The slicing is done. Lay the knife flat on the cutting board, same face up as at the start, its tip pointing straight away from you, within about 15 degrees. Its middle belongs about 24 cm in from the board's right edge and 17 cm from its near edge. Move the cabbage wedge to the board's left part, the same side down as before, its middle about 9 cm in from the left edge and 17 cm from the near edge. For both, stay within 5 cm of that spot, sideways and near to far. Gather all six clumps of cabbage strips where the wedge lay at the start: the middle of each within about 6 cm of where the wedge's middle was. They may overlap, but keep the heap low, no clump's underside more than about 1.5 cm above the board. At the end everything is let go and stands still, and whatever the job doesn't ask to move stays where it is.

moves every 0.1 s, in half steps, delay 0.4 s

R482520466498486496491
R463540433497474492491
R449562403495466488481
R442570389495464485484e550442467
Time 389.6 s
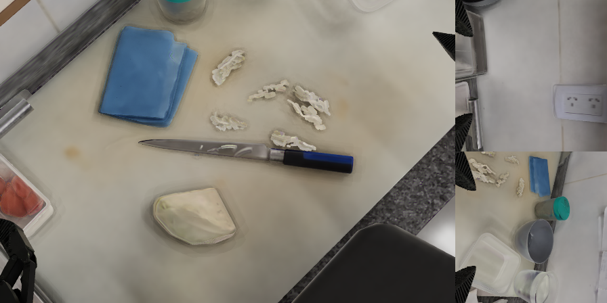C577 R571722356426559533541501591095e625698252 L411719279442524578580501560095e505713166

R439574381493470483478e554432468
R444576375494474482484
R440572377495486485478
R439570378495498485484e528448471
R446556395494502489483e530452489
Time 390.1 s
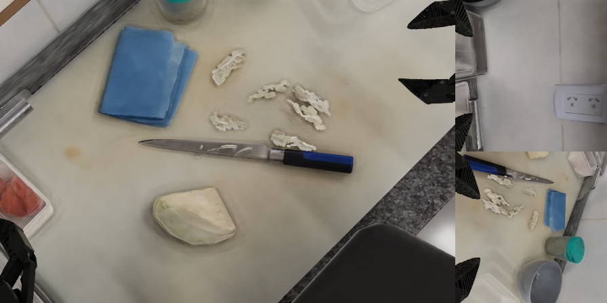C577 R559734338426566515519499598076e630692246 L411719279442524578580501560095e505713166

R461546408494500489489
R479524450497500495493
R488506477e507492504
Re508494509
hold
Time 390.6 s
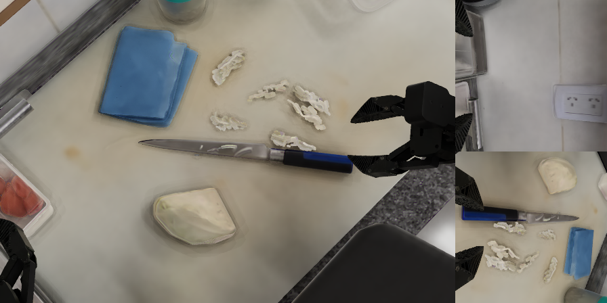C577 R546750312436576509513499599049e637681240 L411719279442524578580501560095e505713166

hold
hold
hold
R479522500
R456542502500496500500
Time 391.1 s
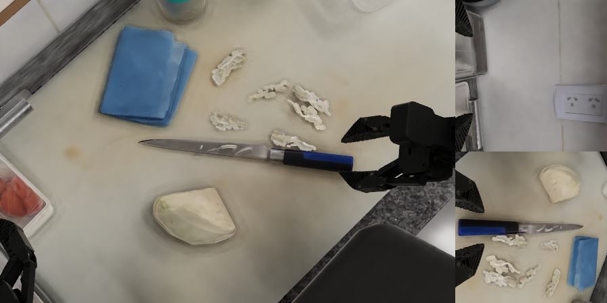C577 R544752308436577508513500599044e638680241 L411719279442524578580501560095e505713166

R455542503e495536551
R468538507e500524543
R486524504500498500460
R493506502500498500460
R497498503502500501465
R497498500502500501474
R497498500500500500474
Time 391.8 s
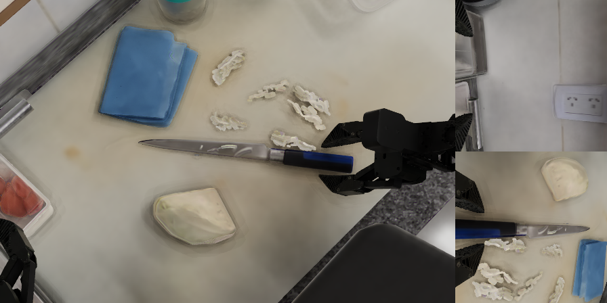C577 R537761308437577507512500599040e637685248 L411719279442524578580501560095e505713166

R499498502500500500474
R499482502
R499466502
R499460502
R499462502
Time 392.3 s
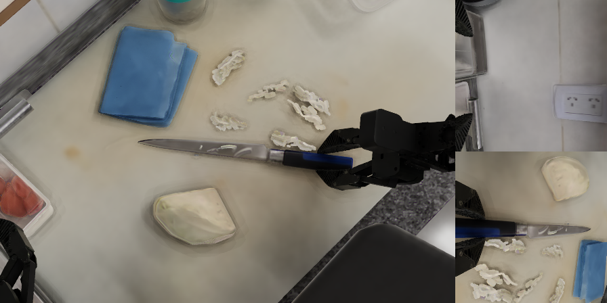C577 R537762308437577507511500599026e637685249 L411719279442524578580501560095e505713166

R500478500e511490509
R500490500e509492508
R503500500
hold
hold
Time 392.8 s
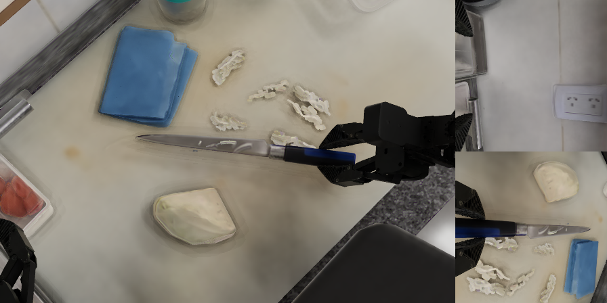C577 R537755308436577507511500599026e638684248 L411719279442524578580501560095e505713166

R529498506500516500490
R558500513500532500490
R588502515497548500490
R603504518497554500490e487428399
R612504520498558499490e482426411
R615506517498556496490
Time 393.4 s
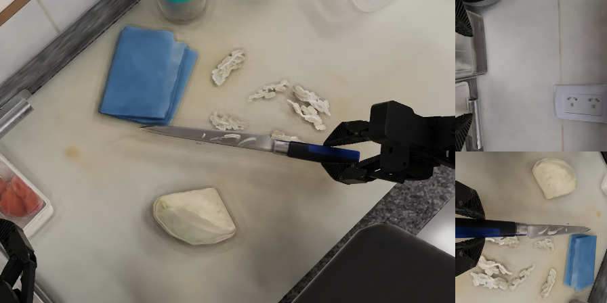C577 R540754309437576512518499598026e638681245 L411719279442524578580501560095e505713166

R596510514497548497490
R579512516498540499490e509456487
R541522517500524497490e519484514
R512532513498510496490
R487530515
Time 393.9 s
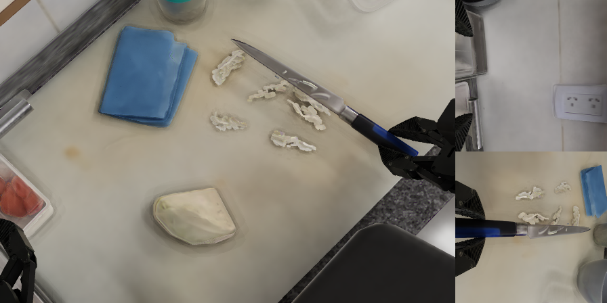C577 R563754315448576539560500580026e634668224 L411719279442524578580501560095e505713166

R480528520e522524545
R485518514502500501520e530504547
R493508505502496501520
R498502499500498500518
R503504497498500499508e508494509
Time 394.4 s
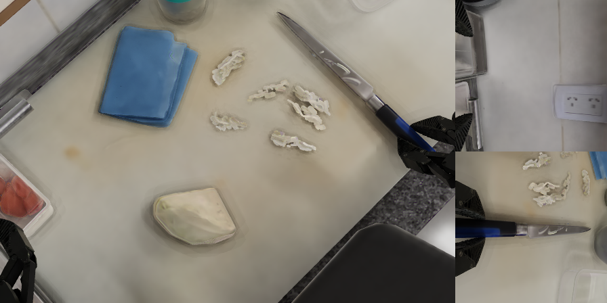C577 R570760319456577546573500569026e636666225 L411719279442524578580501560095e505713166

Re508494509
hold
hold
hold
hold
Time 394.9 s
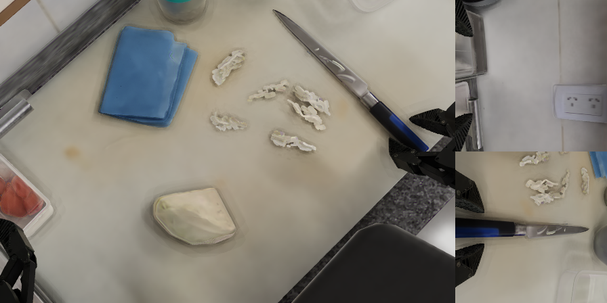C577 R569761321456576547572500569044e640667231 L411719279442524578580501560095e505713166

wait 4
R484468497500498500500
R469434497498496499500
R418446497497488497500e520530560
R378478498497482495500e506590603
R346488494500466500507
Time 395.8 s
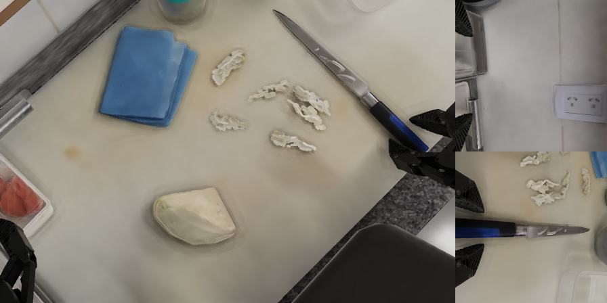C577 R568761320456577546572500569045e640667233 L411719279442524578580501560095e505713166

R338484495502456504507
R359488489505448504507
R370486491506442505500
R404494483505438504500
R420492486505438507500
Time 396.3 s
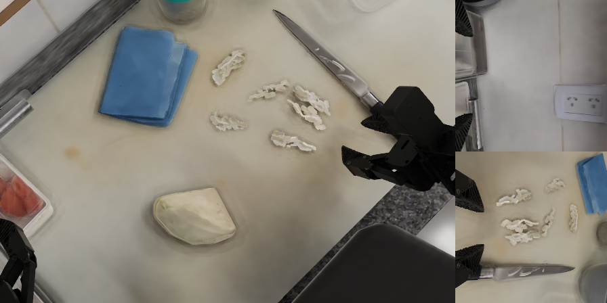C577 R546755316453581534560501580048e641680251 L411719279442524578580501560095e505713166

R442500484505438507500
R452500482505440507500
R462502483505440504505
R462500483503440505505
R462500489502440507505
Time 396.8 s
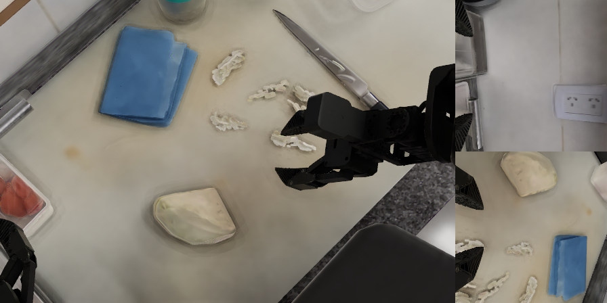C577 R519754309437578506512502599053e635688286 L411719279442524578580501560095e505713166

R462500489501442508500
R460500492501446508500
R460500492500450506500
R464504496500466506500
R470508501500480506500
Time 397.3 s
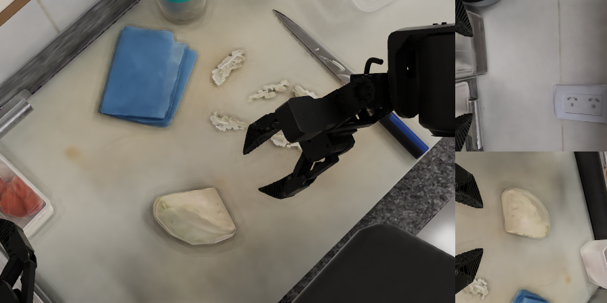C577 R509755301439573470458502591057e628680310 L411719279442524578580501560095e505713166

R486508501500490503500
R490500502
R496496502
hold
hold
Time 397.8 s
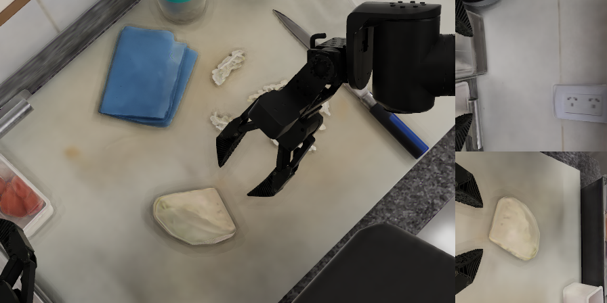C577 R503757299449571451431501572058e617686316 L411719279442524578580501560095e505713166

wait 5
R486520488500492500500
R476540476500484500500
R465532464499488502500
R462516464499494502500
R462506459
R460502455
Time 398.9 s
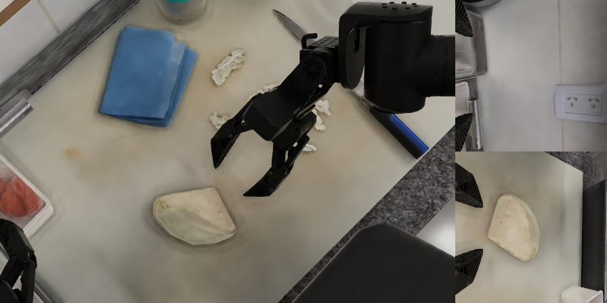C577 R502759298452571449427500569058e614688316 L411719279442524578580501560095e505713166

R451496444
R445496439
R441496433
R443496435
R443494435
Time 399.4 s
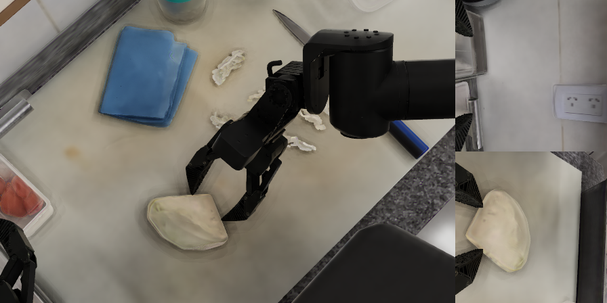C577 R492763288454571447425500566058e605696313 L411719279442524578580501560095e505713166

R443496435
R449496440e448528466
R453498444e452526467
R473498464
R492500485
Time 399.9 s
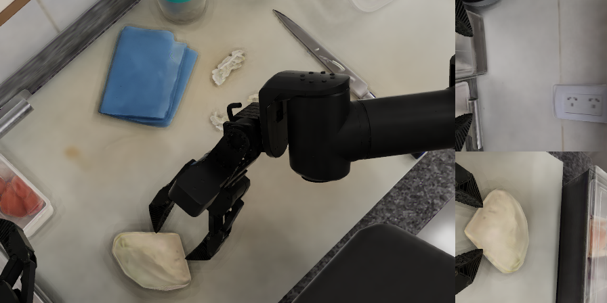C577 R479763273454571447425500566058e593703308 L411719279442524578580501560095e505713166

hold
hold
hold
R522478524501502498500
R542456549
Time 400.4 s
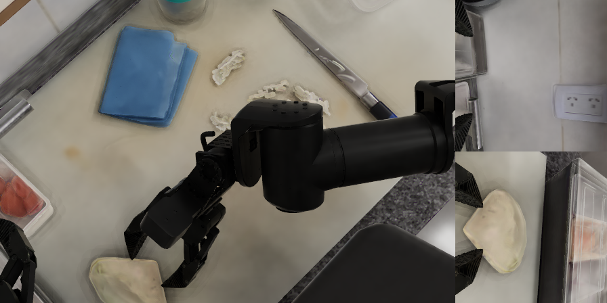C577 R472762265453570446424500565058e587707304 L411719279442524578580501560095e505713166

R561460585500524500500
R570480606500544500500
R582498608500554497494
R581504605498558496494
R581506602497558497491e595490421
R581508602497558497494e580494408
R580508601497560497492
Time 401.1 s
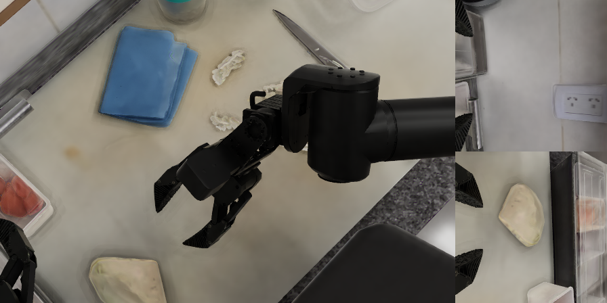C577 R482754284442570458440499580058e601703304 L411719279442524578580501560095e505713166

R577506598496560499495
R563504581497548500494
R550504562497538500500
R526502531497520500500
R509502505498506499500
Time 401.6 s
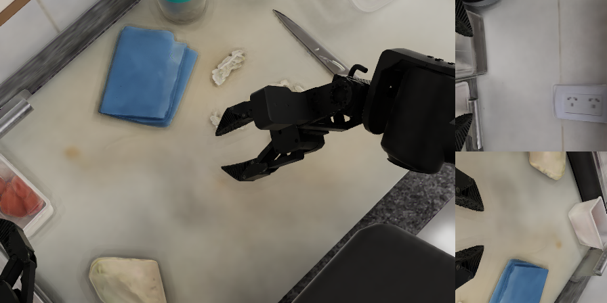C577 R500754313430571493489499599048e620701287 L411719279442524578580501560095e505713166

R501502496
hold
hold
hold
R479514500
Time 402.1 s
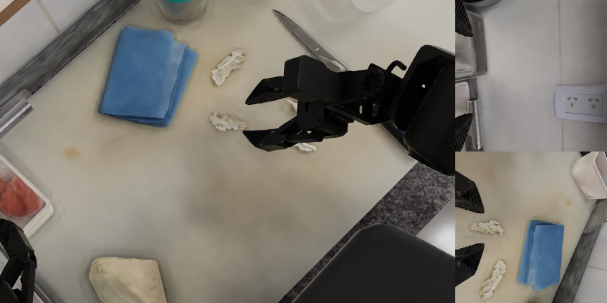C577 R508755323430571507510500599043e623702277 L411719279442524578580501560095e505713166

R460530500
R462536499
R474536499
R490522499499500502460
R497510500499500502460
R500502500500500500466
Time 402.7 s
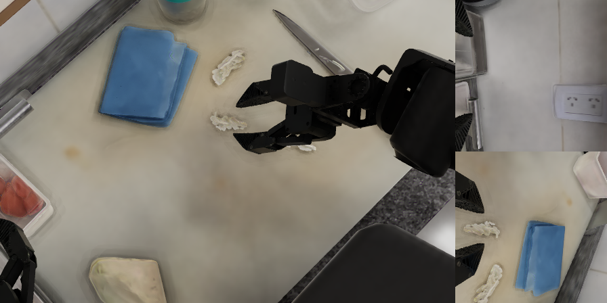C577 R504758323430571507510500599043e620704278 L411719279442524578580501560095e505713166

R501504498498500499482
R503504497498500499482
R503504497498500499482
R501504498
R501504498
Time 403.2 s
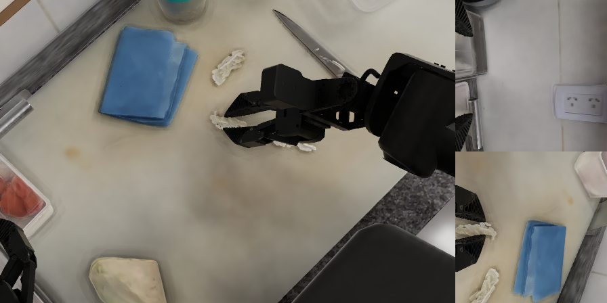C577 R501762323429570507510500599019e618705278 L411719279442524578580501560095e505713166

R501502498
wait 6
R496474486500498500490
R493444475500494500490
R469446438502484504490
R452468408505476504490
R448486386503470503490
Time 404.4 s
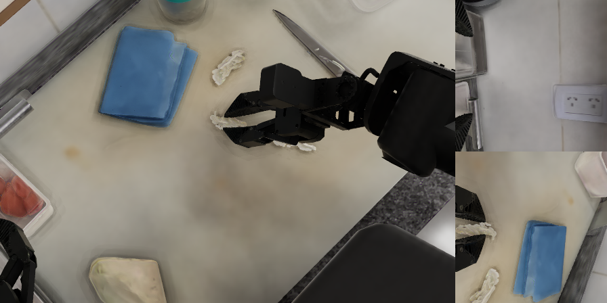C577 R502761323430571507510501599018e617705278 L411719279442524578580501560095e505713166

R447486390502470504490
R448488392502472504490
R447488390502472504490
R454492410503476505490
R460498433503482505490
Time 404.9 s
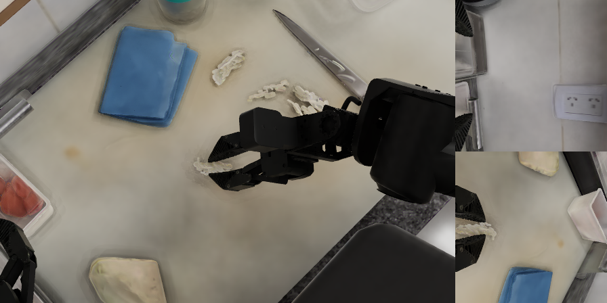C577 R495756301431572494493502600018e615706281 L411719279442524578580501560095e505713166

R475516465503490503490
R482528490
R492520503502500504514
R495504503500500503512
R496494505500500503510
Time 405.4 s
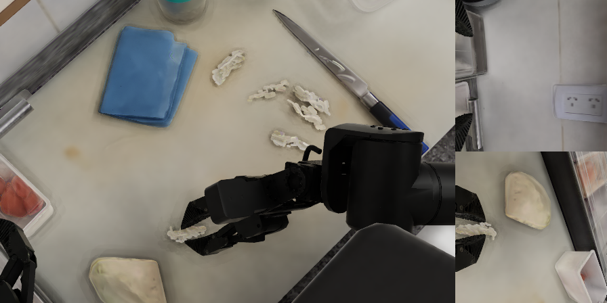C577 R486758278433572481473501596018e609708285 L411719279442524578580501560095e505713166

R495492506
R493492508
R493492505
R496494502
R496496502
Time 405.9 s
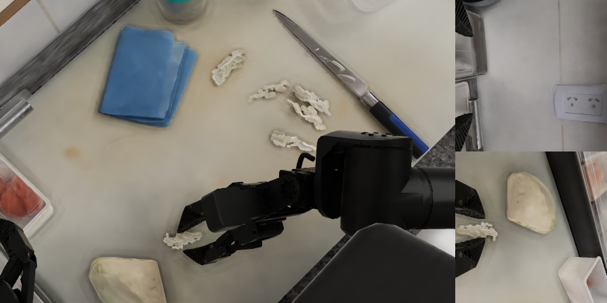C577 R485762277433571480472501596028e609708284 L411719279442524578580501560095e505713166

R497496503
R497498503
hold
hold
hold
hold
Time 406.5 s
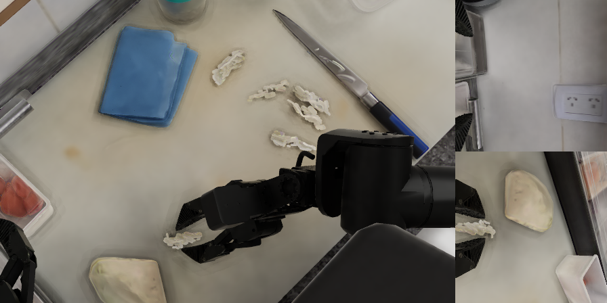C577 R484761278432571480472500596029e609708285 L411719279442524578580501560095e505713166

R521474510
R540448521500502500500
R570462550501508498500
R593488570501512498500
R611508580501514496506
R613512577498514496506
R613512577498514496508
R615516578500514494505
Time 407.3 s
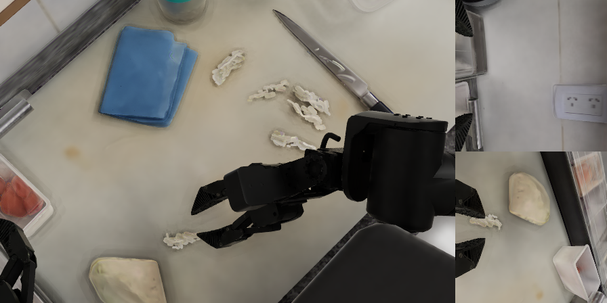C577 R493753285430570482475500597029e617703285 L411719279442524578580501560095e505713166

R613516577500514494506
R612514578501514496500
R593512564501512496500
R574512548498510496500e516478463
R540506524e505494476
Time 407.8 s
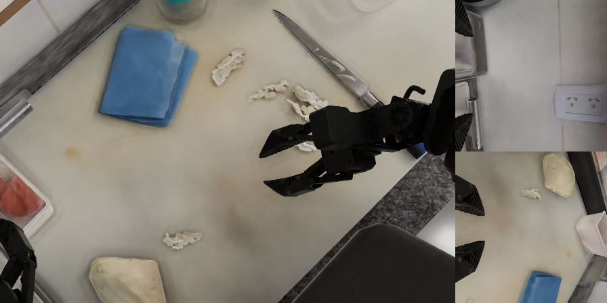C577 R517753305429569490486500599037e637688278 L411719279442524578580501560095e505713166

R518504510
R503502500
hold
hold
R481516494
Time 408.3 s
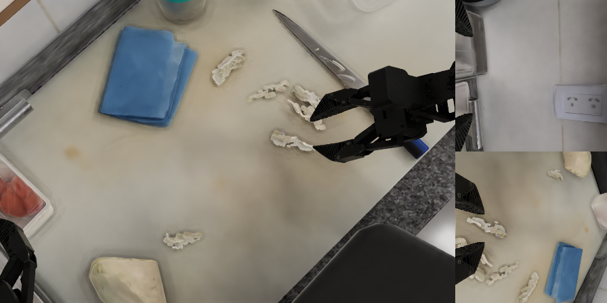C577 R534754317429570495493500600040e643681270 L411719279442524578580501560095e505713166

R459530489
R459536489
R471534496
R489522501500500500460
R495508503500500500460
R497500503502500501469
R499500502501500498487
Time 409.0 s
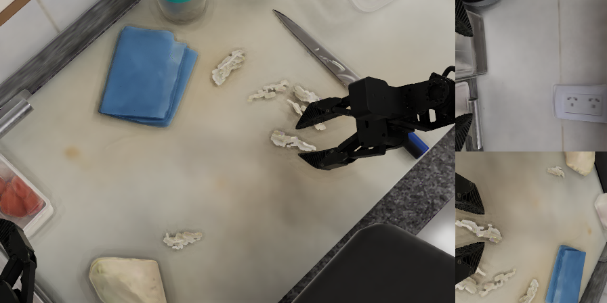C577 R528760315429571495493501600040e640685272 L411719279442524578580501560095e505713166

R501502498501500498487
R500500500500500500488
R501502498
R488472492500498500490
R473442485500496500490
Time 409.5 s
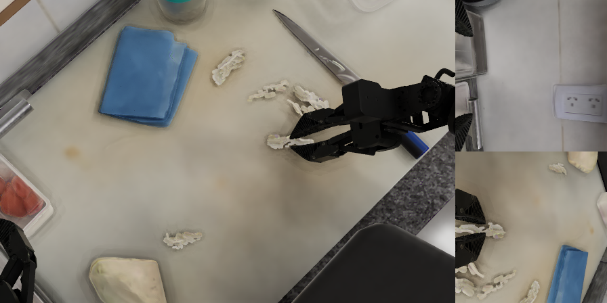C577 R527762315429571495493500600013e639687273 L411719279442524578580501560095e505713166

R428448464502490501490
R393476450502486501490
R374486438502482504490
R371486444503482505490
R371486441502484504490
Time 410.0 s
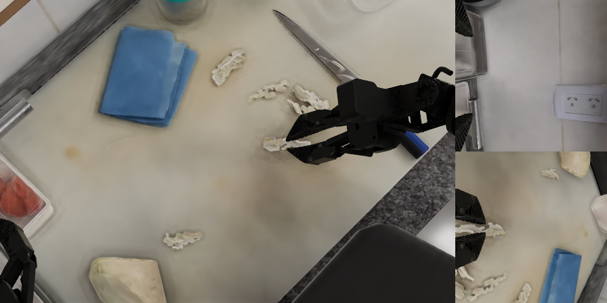C577 R524757313430572494492501600013e638688275 L411719279442524578580501560095e505713166

R371486444502484504490
R386490452502486504490
R404498462502488504490
R443518477502494504490
R474534493
